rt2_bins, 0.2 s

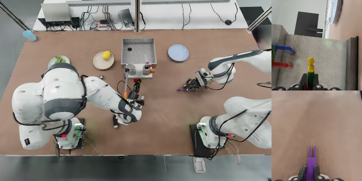R 305 -391 17, -19 74 -65, 97 25 0, 15. L 336 -4 111, 94 -35 0, -4 -11 -99, 10. Camera -54 20 937, 35 1 -94, -1 -100 -1

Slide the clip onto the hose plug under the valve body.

0 128 130 143 127 128 128 255 128 123 130 102 134 133 255
